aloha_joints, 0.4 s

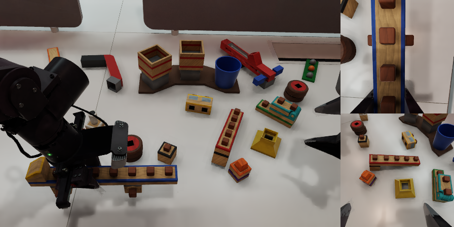R joints -14 67 46 -48 -49 -64, 259 -233 143, 39 68 -62, 86 -50 -2, 88. L joints -25 71 46 -52 14 61, 192 164 75, 4 -32 -95, -100 -4 -3, 31. Camera -74 40 533, 68 -2 -74, 0 -100 2
[-0.442, 1.246, 0.805, -0.906, 0.248, 1.069, 0.36, -0.242, 1.165, 0.803, -0.831, -0.862, -1.113, 1.00]

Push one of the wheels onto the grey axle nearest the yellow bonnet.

[-0.271, 1.161, 0.929, -1.063, 0.284, 1.297, 0.00, -0.056, 1.105, 0.781, -0.712, -0.726, -0.873, 0.82]
